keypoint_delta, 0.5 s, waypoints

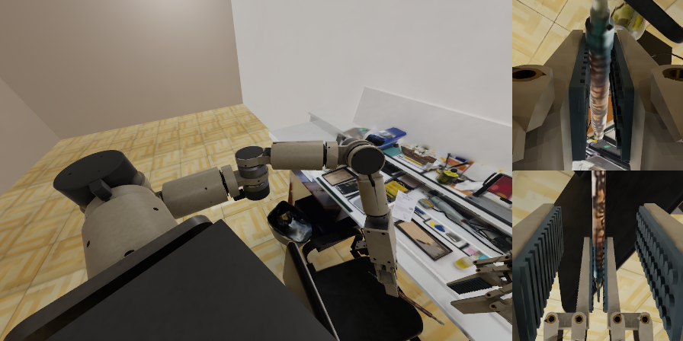R 350 392 72, -34 94 1, -60 -21 -77, 29. L 280 467 106, 28 85 -45, 60 21 77, 7. Base. Head 46 43. Camera 712, -4 66 75, 100 7 0

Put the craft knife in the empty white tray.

R500500500503501503497499496 L500500500496499495504502505 B499500472
